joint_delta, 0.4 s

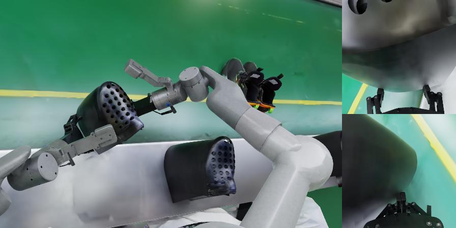R joints 95 47 -127 -78 82 26 53, 417 -144 53, -14 66 -74, 79 -38 -48, 0. L joints -19 32 52 -119 -12 49 -15, 375 -50 57, 47 -63 -61, -88 -42 -24, 70. Camera 157 203 926, 26 -51 -82, -16 -86 49

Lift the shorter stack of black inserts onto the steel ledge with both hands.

R498521519435522540459500 L521545494460496473489500
